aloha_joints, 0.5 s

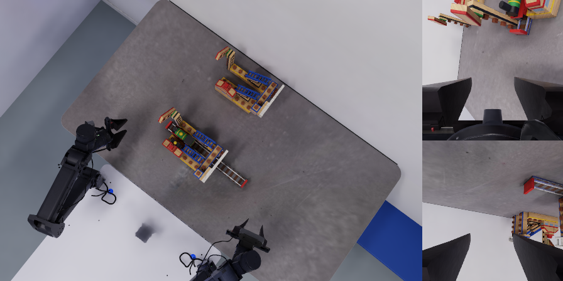R joints -21 43 35 -29 -23 -26, 272 -330 183, 81 13 -57, -24 96 -12, 56. L joints 15 41 33 -29 23 -90, 265 310 183, 81 -17 -56, -59 -18 -79, 56. Camera 296 -116 1526, 10 9 -99, 61 -79 -1
[0.262, 0.715, 0.575, -0.498, 0.406, -1.570, 0.64, -0.364, 0.758, 0.613, -0.498, -0.397, -0.456, 0.63]

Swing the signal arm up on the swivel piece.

done
